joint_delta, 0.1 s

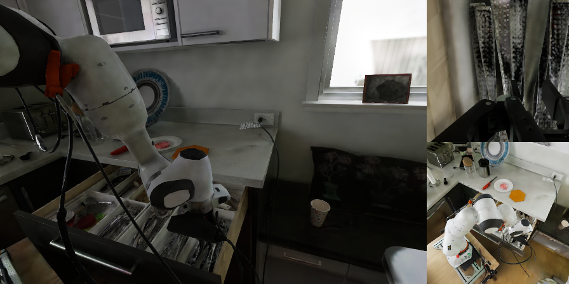R joints -38 33 7 -129 -4 166 -42, 465 -267 -127, 5 1 -100, -22 97 0, 29. Camera 75 -598 448, 75 53 -38, 56 -83 -6

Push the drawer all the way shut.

R499498501501501495501499
